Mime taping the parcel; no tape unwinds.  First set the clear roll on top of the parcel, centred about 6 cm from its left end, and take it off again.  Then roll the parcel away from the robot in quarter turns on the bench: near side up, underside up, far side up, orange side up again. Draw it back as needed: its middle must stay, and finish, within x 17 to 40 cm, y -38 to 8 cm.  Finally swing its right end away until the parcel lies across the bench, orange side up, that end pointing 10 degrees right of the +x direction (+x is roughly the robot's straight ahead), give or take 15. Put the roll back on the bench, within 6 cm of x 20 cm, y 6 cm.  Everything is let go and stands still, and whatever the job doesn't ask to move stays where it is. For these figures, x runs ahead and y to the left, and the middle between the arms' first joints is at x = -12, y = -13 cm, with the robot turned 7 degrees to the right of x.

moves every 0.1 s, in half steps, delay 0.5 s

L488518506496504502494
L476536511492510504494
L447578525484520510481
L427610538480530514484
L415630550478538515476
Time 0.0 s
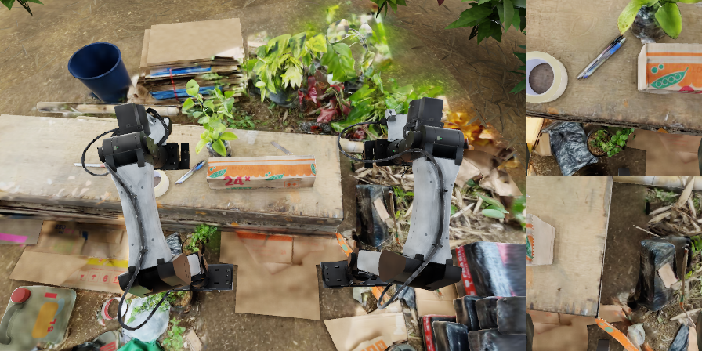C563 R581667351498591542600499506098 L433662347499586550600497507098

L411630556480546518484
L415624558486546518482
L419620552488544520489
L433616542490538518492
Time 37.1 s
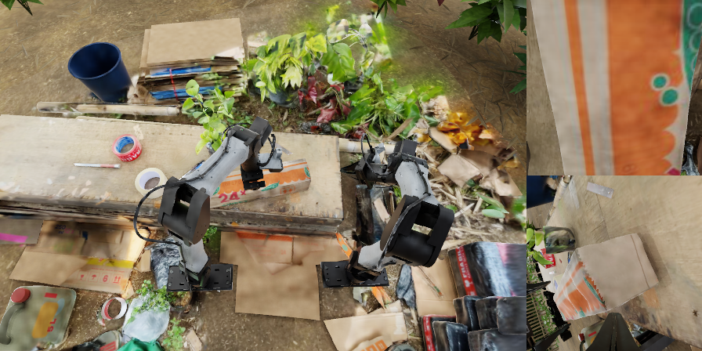C563 R560706360426556537549583471000 L489708356509599512520510402097

hold
hold
hold
hold
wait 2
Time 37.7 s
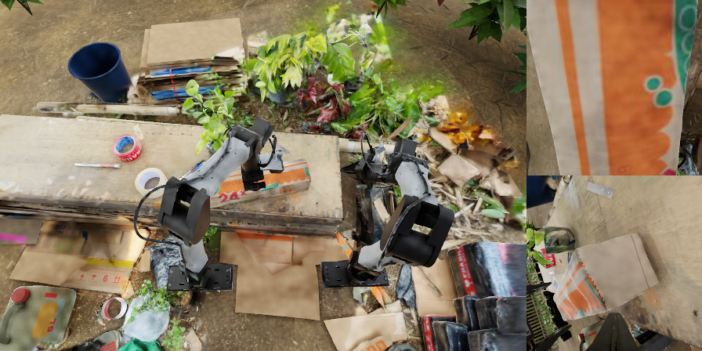C563 R560706360426556537549583471000 L489708356509599511519509402097

L500514504498500502500
L500526506494500504500
L500548504488500506500
L498564504482500510500
L498564502484500510500
L498556502486498508500
L498538502490498504500
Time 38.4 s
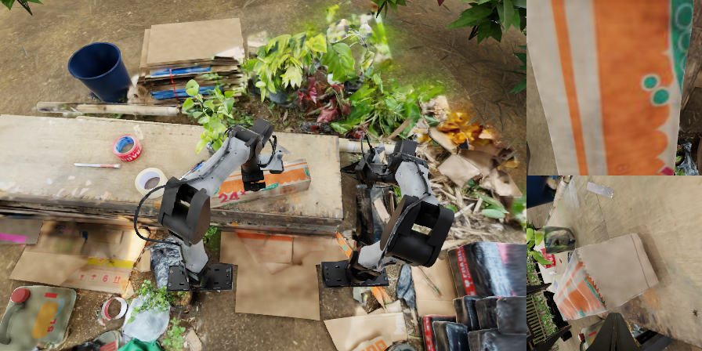C563 R560706360426556537549583471000 L489708356509599511519509402097

L500526504494498502500
L500516504
L502510504
L500506504
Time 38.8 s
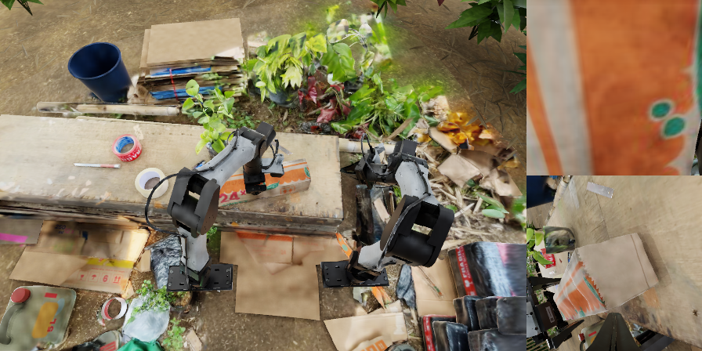C563 R560706360426556537549583471000 L489717355504600501519501402097

L500506504
L500508504
L500508502
L500508502
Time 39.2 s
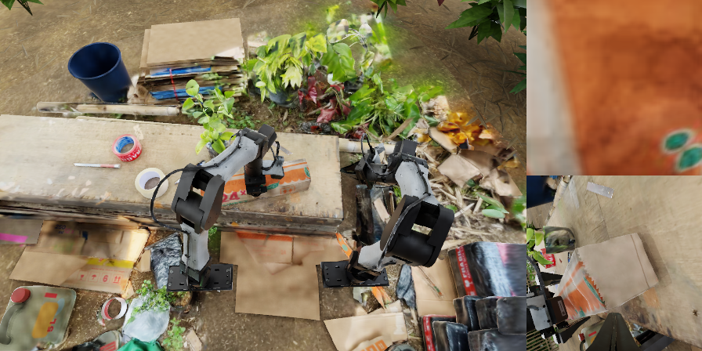C563 R560706360426556537549583471000 L489720355502600499519498402097

L500506500
hold
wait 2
L500502498498500500476
L500502498498500500476
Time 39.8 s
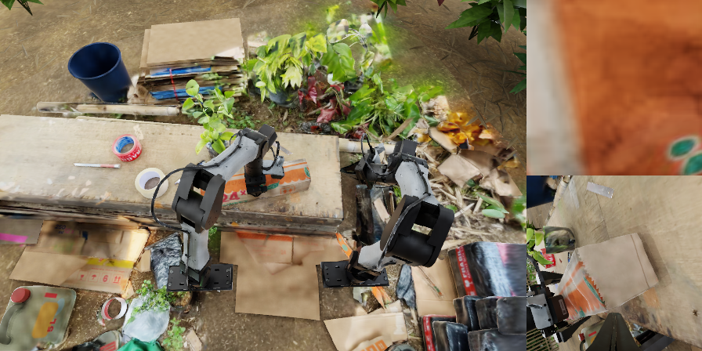C563 R560706360426556537549583471000 L490721356502600499519498402097

L500502498500500500486
L500500498500500500490
L500500498500500500491
L500500498500500500491
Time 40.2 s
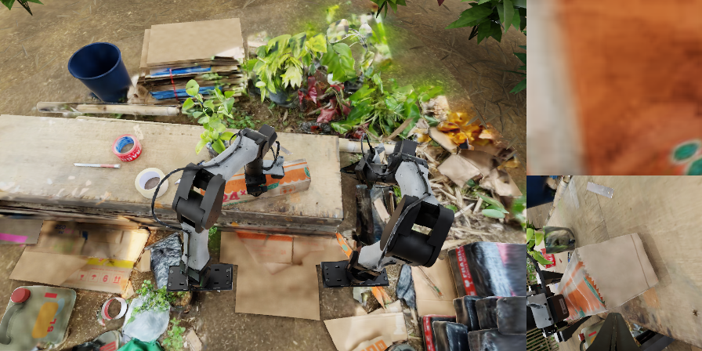C563 R560706360426556537549583471000 L490721356502600499519498402093

L498498498500490500490
L496494498500480500490
L492492498502462500490
L488492498502444500490
L484492498502424500490
L480492498500412500490
L478492498500400502490
L476492497500392504490
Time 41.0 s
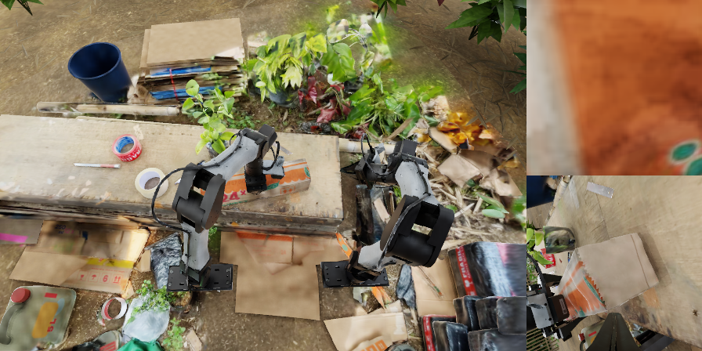C563 R560706360426556537549583471000 L490721356502600499519498402084

L480492498500388504490
L484492498500386504490
L488492500500388504490
L496492502500394502490
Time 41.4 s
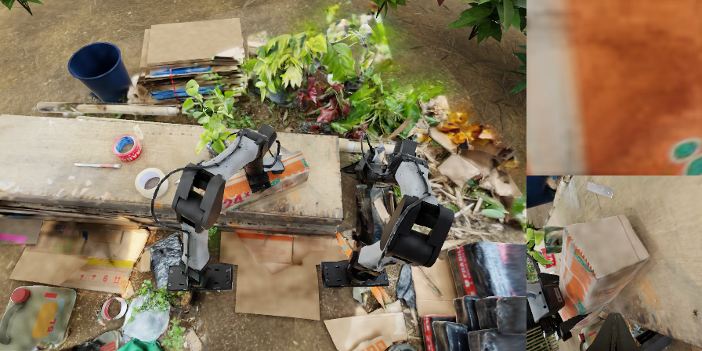C563 R560706360426556537549583471000 L490721357504600500544498410084

L500494504500406502490
L504494508500414502490
L506496508502428502490
L506498510502440502490
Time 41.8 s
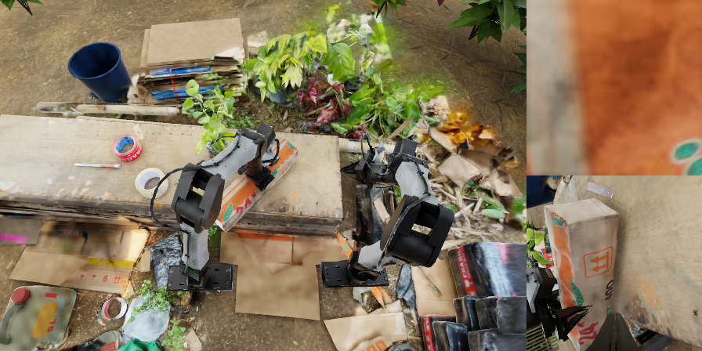C563 R560706360426556537549583471000 L490721357503600502580499440084

L502498508502458502490
L502496508502472502490
L500496506502482502490
L500496506502486502490
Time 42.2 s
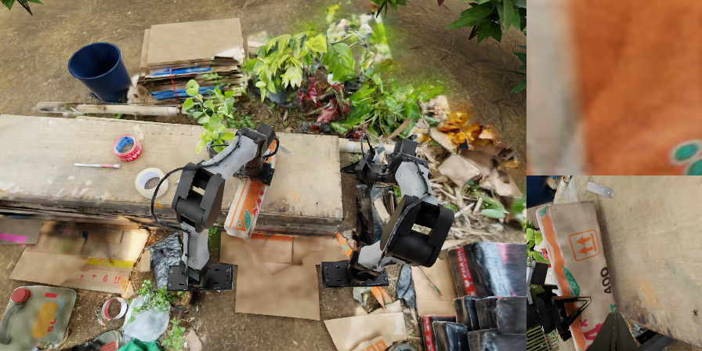C563 R560706360426556537549583471000 L490721358501600502598499478083

L498496506502490502490
L498496506502492502490
L498496506502494502490
L498496504
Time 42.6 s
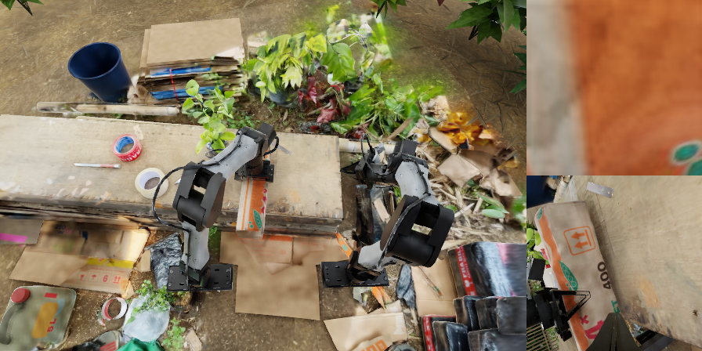C563 R560706360426556537549583471000 L490721358501600502600500495083

L498496504
L498496502
L498498502
L498498502
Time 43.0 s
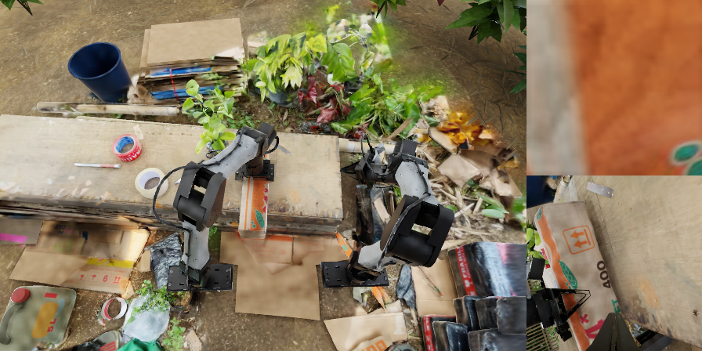C563 R560706360426556537549583471000 L490721359501600502600499499083

L498498502
L498498502
L498498502
L498498502
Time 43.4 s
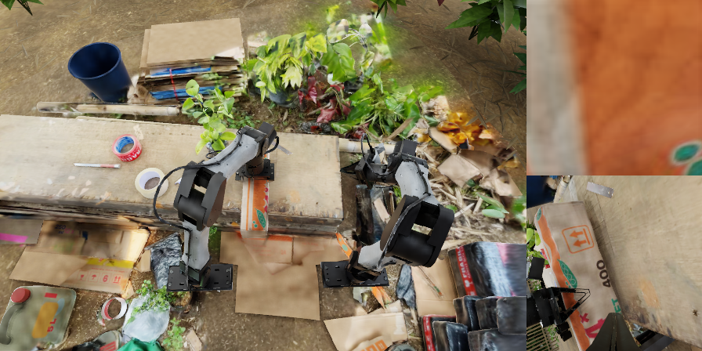C563 R560706360426556537549583471000 L490721359501600502600499501083

L498498502
L498498502502502502515
L498498502502502502515
L498498502502502502511
hold
L504500496
L504500496
L506482498504500494500
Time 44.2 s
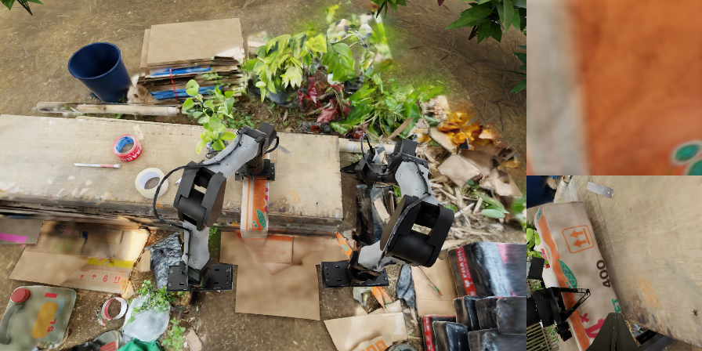C563 R560706360426556537549583471000 L490721359500600503600500501091

L506466500510500490500
L504420510528496485500
L502380518542492479500
L456374507546478481494
L410392494544466485494
L363444471530462493488
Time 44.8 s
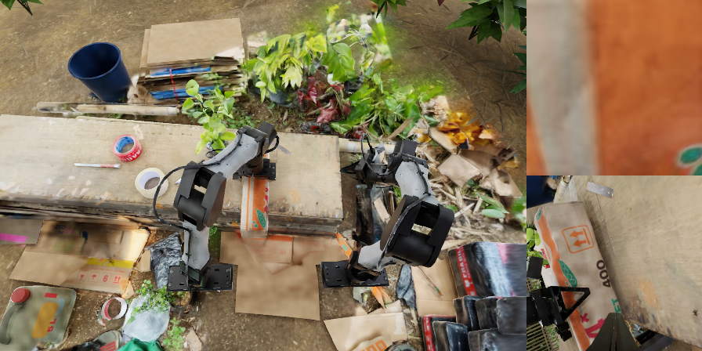C563 R560706360426556537549583471000 L490720360499600504600501501097

L341478462520462496491
L339500462514462496487
L345504466512462492491
L342508482512460494487
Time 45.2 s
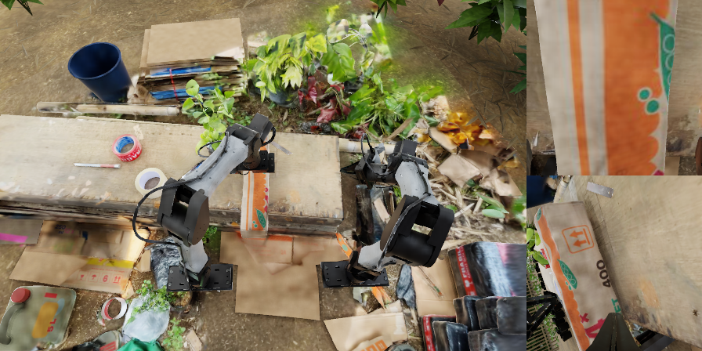C563 R560706360426556537549583471000 L488702361508597524600491503093

L336512494512458496491
L326524508508452502489
L316532514502448506494
L314540520498442506491
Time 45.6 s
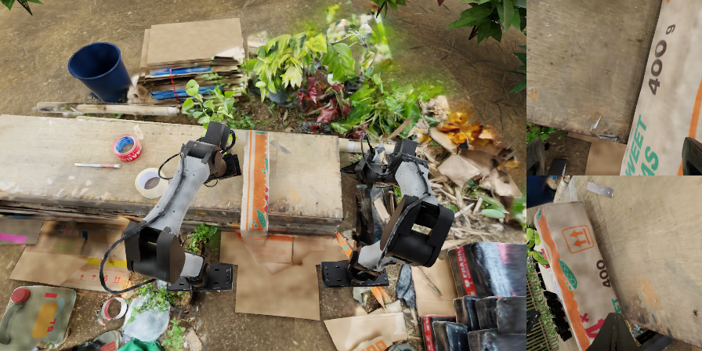C563 R560706360426556537549583471000 L465697354503594535597488523080

L311544522494434504493
L319538526496438502491
L327536524496442502495
L372544515494460496500
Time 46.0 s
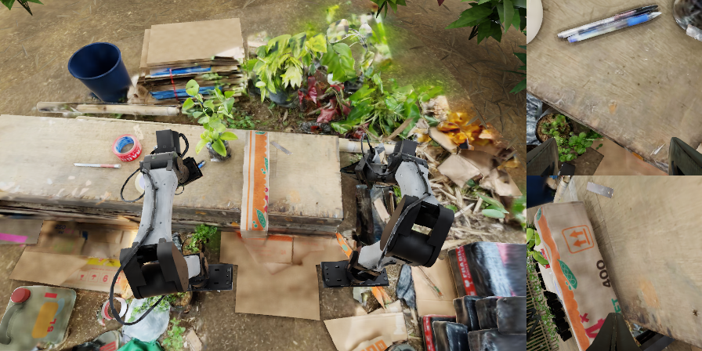C563 R560706360426556537549583471000 L435698351492592538586486550064

L410554506490474490500
L448546505492486488500
L466534507494492490500
L484516506498496494500
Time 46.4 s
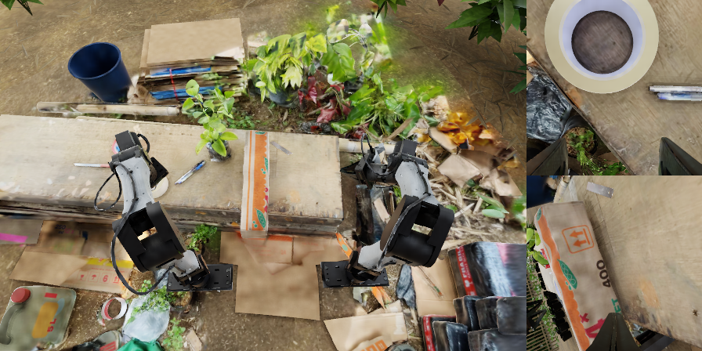C563 R560706360426556537549583471000 L405706351481595526564492576053

L494508504
L500504500
L500504500
L500504500
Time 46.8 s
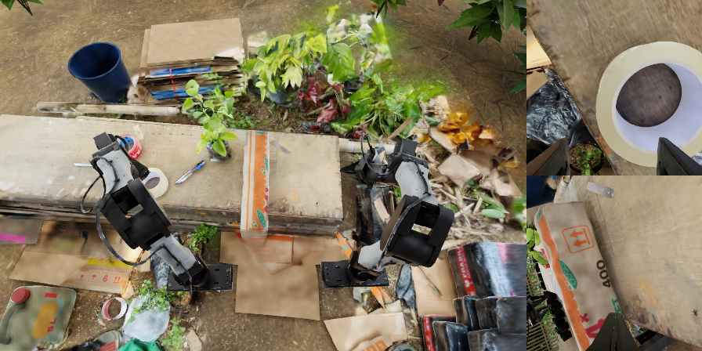C563 R560706360426556537549583471000 L386715353480597516549495587051

L500504500
L498504500
L498504500
L498504500
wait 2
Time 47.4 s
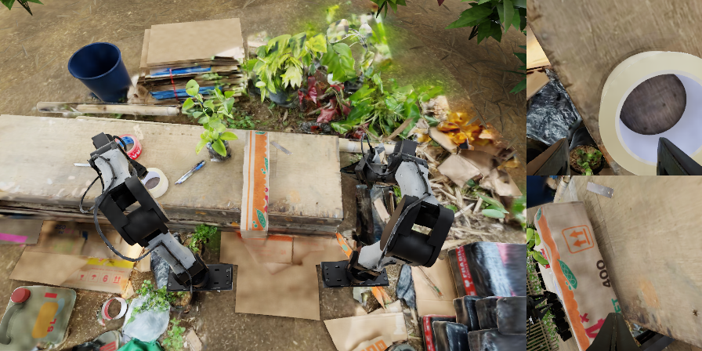C563 R560706360426556537549583471000 L385716353481597515548496588051

hold
hold
L498526502494498496500
L498554504488498490500
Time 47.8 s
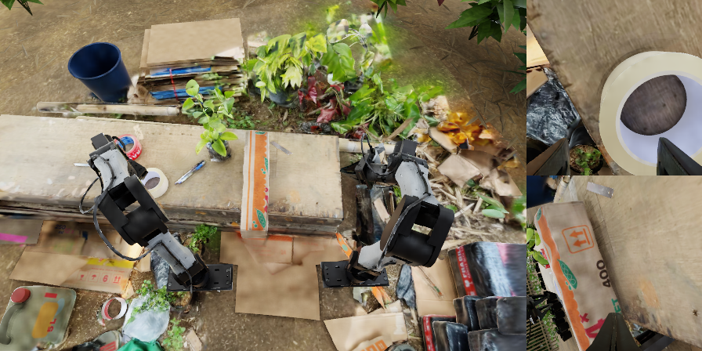C563 R560706360426556537549583471000 L384716353482597516547495588051

L498576502482500486500
L502584498480498486500
L502560496486498490500
L502534498492498494500
L500510502498500498460
L498500502500500500460
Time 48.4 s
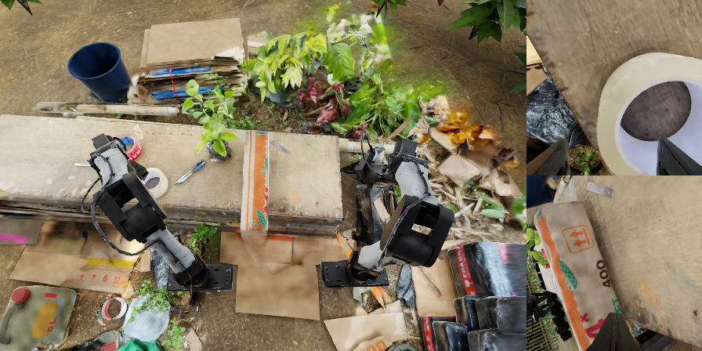C563 R560706360426556537549583471000 L384721354485598512547496588051

L500500500500498500477
L502502498500500500491
L502502498500500500491
L502502498500500500491
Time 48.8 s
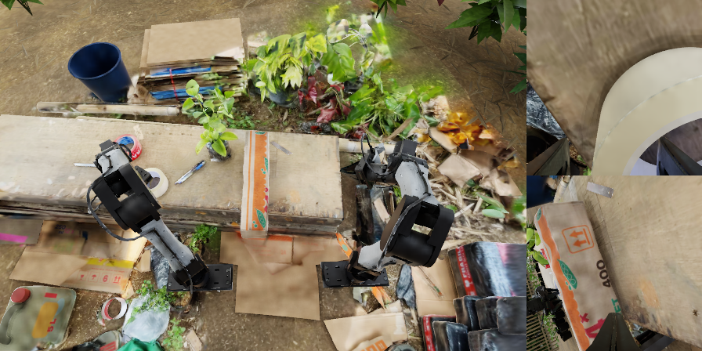C563 R560706360426556537549583471000 L384732353491600504547501588042

L500484504506500504490
L500468512514500508490
L522434514524506515490
L542402517534512521490
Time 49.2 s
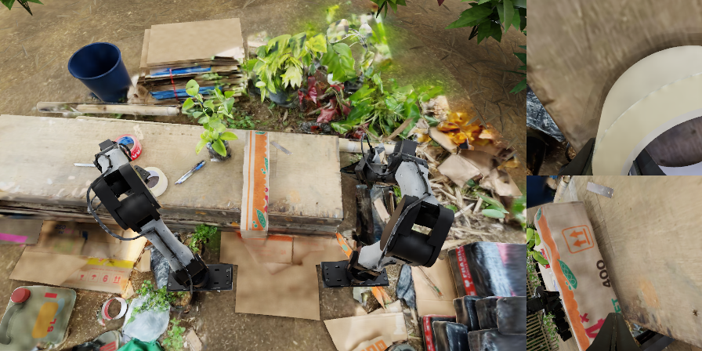C563 R560706360426556537549583471000 L384732354491600504547500588019

L582404516534518517490
L614426521530524513490
L636464511520528506490
L640488499512526502490
L634490493510526504490
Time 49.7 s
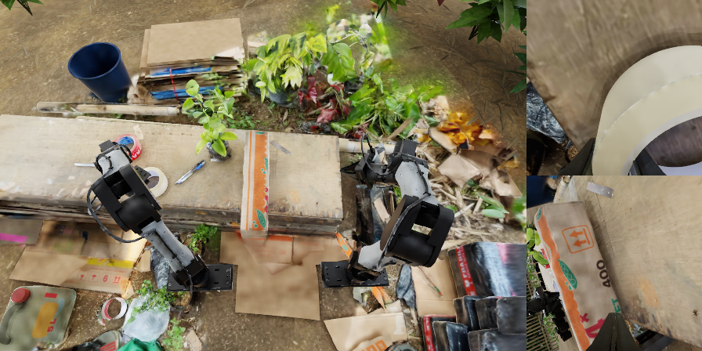C563 R560706360426556537549583471000 L385730353489599507547499588019

L628484495514524506490
L626486497512526506490
L624494495510526504490
L592522496496524500490
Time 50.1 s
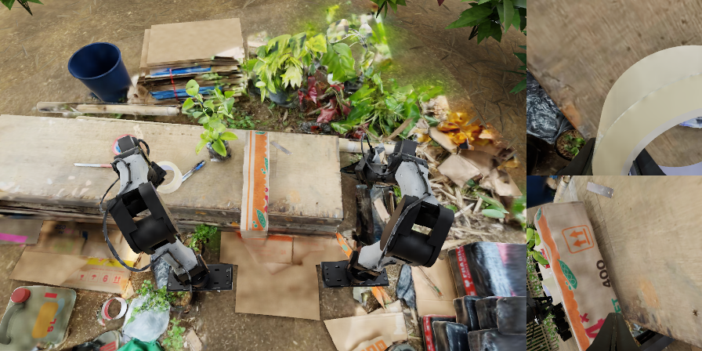C563 R560706360426556537549583471000 L404720353486597519560494580019

L564544493484520498490
L530552495480512498490
L518554496478508498490
L512532502488506498490
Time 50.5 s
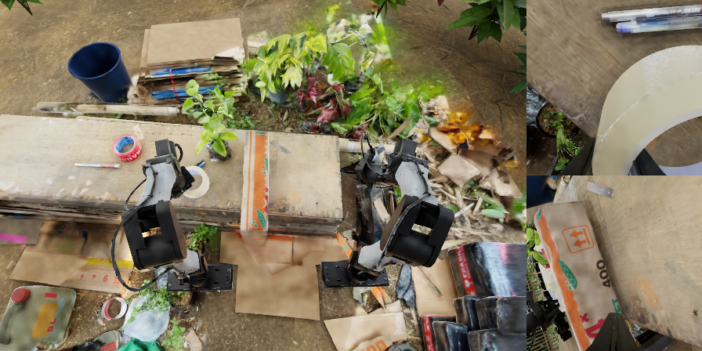C563 R560706360426556537549583471000 L425720350489597521572493569019

L510516510496506498490
L508500514
L506500512
L506500512
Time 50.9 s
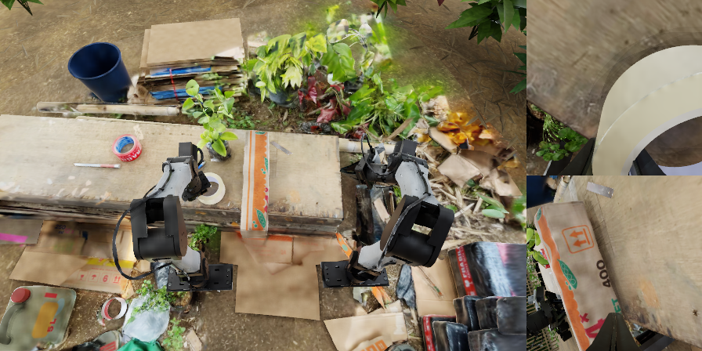C563 R560706360426556537549583471000 L438728348493599512581499559019

L506500512
L506500512
L506500512
L506500512
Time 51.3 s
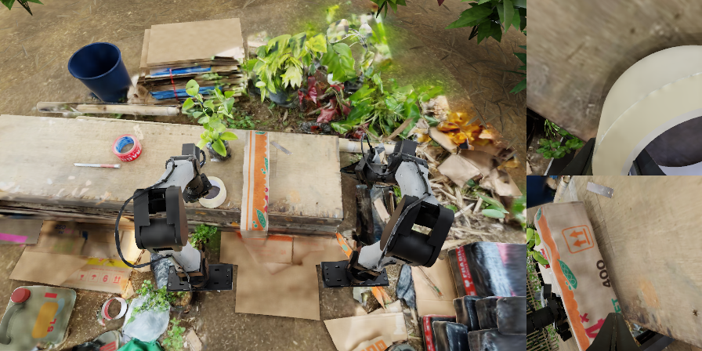C563 R560706360426556537549583471000 L439731347494600506581502558019

L506500512
L506500510
L504500510
L504500508
L502500504
hold
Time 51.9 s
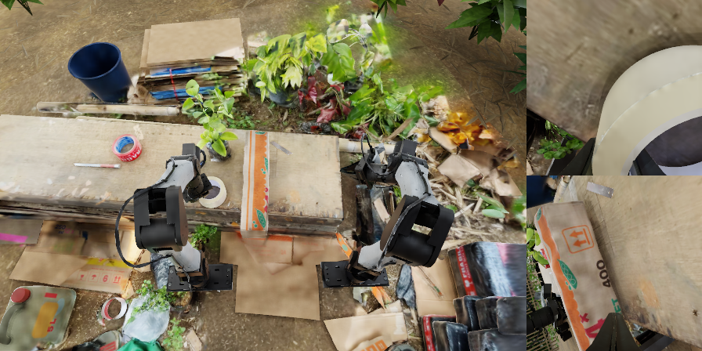C563 R560706360426556537549583471000 L439731347493600506582502557019

hold
hold
hold
L502500502502498500532
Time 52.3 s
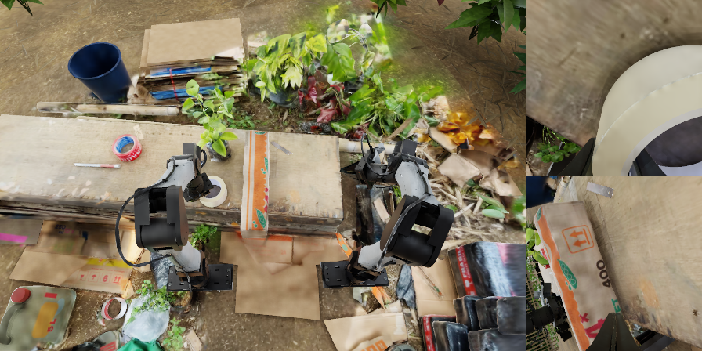C563 R560706360426556537549583471000 L439731348494600507583501556019

L502500502500498500532
L500500496498500502522
L494500482492498504500
L492500480492498504500
L492500480492498504500
L492482484500498504500
L492464488510498504500
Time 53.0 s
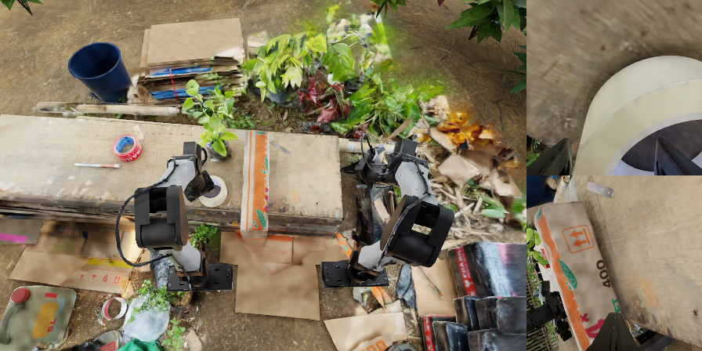C563 R560706360426556537549583471000 L440731351496599512583497556049

L494422496530498505500
L494388498548498505500
L496376496552498505500
L496382496552498505500
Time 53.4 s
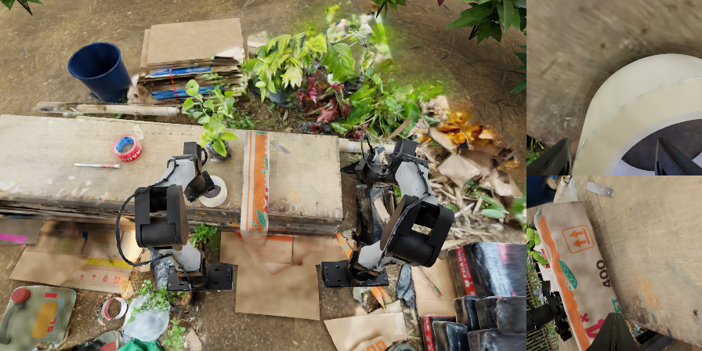C563 R560706360426556537549583471000 L440732350496599510583498556049

L496420494536498505500
L496452494522498504500
L496482494510500502500
L496498496
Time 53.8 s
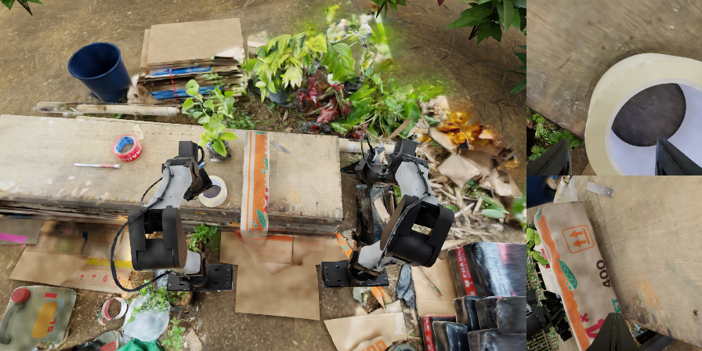C563 R560706360426556537549583471000 L440718350494596527583489555049

hold
hold
hold
R500500500500500500540
